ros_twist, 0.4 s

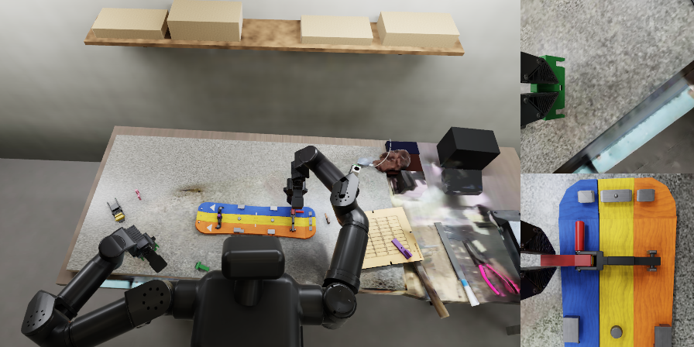R 515 -160 45, -1 0 -100, 1 100 0, 14. L 248 446 64, 16 17 -97, -75 66 -1, 10. Camera -151 -37 1344, 53 2 -85, 5 -100 0

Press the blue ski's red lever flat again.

right_twist: {linear: {x: 0.000, y: -0.001, z: 0.042}, angular: {x: 0.02, y: 0.00, z: 0.00}}
right_gripper: {position: 0.027}
left_twist: {linear: {x: 0.000, y: 0.000, z: 0.000}, angular: {x: 0.00, y: 0.00, z: 0.00}}
left_gripper: {position: 0.000}
